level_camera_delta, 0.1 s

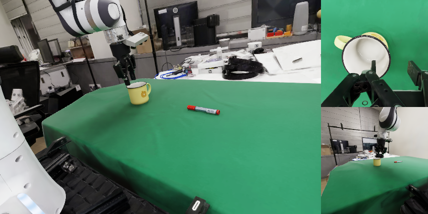R -162 180 792, 5 99 11, -34 12 -93, 53. Camera 306, -6 38 92, 99 17 0

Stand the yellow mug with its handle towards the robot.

R495530511500500500501
